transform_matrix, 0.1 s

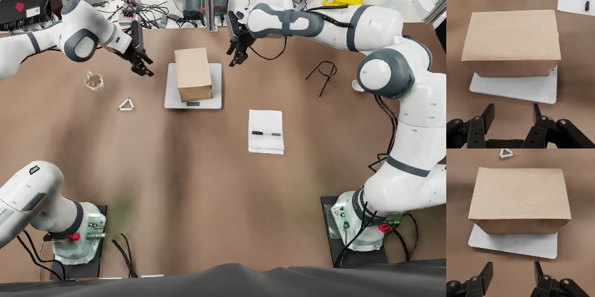R 629 -71 167, -6 47 -88, 99 12 0, 61. L 589 265 172, 5 -47 -88, -99 -11 0, 60. Camera -150 -2 1039, 38 -2 -92, -4 -100 1
right matrix: -0.105 0.993 -0.057 0.629 0.876 0.120 0.467 -0.071 0.471 -0.001 -0.882 0.167; gripper: 0.061
left matrix: 0.097 -0.994 0.052 0.589 -0.876 -0.110 -0.470 0.265 0.473 0.000 -0.881 0.172; gripper: 0.060

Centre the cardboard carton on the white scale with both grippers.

done
